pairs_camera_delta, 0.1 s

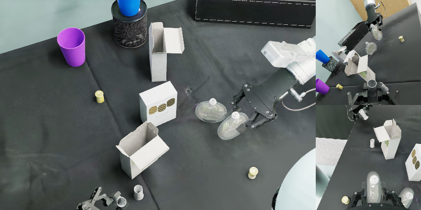R 159 29 979, -73 65 20, -51 -72 47, 28. L -72 175 886, 58 -54 61, 59 79 13, 16. Camera 961, 0 -53 -85

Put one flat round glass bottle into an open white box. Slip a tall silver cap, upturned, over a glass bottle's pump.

R: position x=-4 y=-28 z=-41 rotation rx=+0.8 ry=-0.4 rz=+0.8 grip=-28 | L: position x=+2 y=-35 z=-30 rotation rx=+15.6 ry=-7.5 rz=+11.3 grip=-16
